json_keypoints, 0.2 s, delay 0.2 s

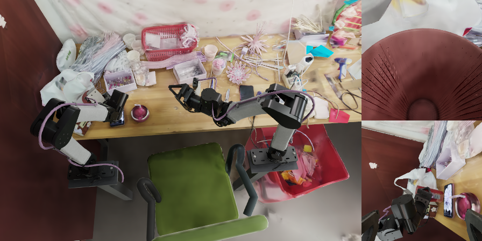R 264 17 204, 60 79 -14, 11 -25 -96, 89. L 306 390 95, 62 65 -44, 73 -68 1, 74. Camera -261 26 1040, 42 -3 -91, -8 -100 -1
{"right": {"points": [192.4, -78.2, 220.7, 258.2, 30.2, 256.5, 270.2, 2.9, 152.1]}, "left": {"points": [231.8, 312.4, 148.5, 340.1, 358.2, 95.7, 271.5, 422.6, 94.7]}}

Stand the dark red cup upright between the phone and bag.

{"right": {"points": [192.4, -78.2, 220.7, 258.2, 30.2, 256.9, 270.2, 2.9, 151.6]}, "left": {"points": [230.8, 314.6, 133.4, 338.5, 367.7, 87.9, 270.4, 428.5, 89.2]}}
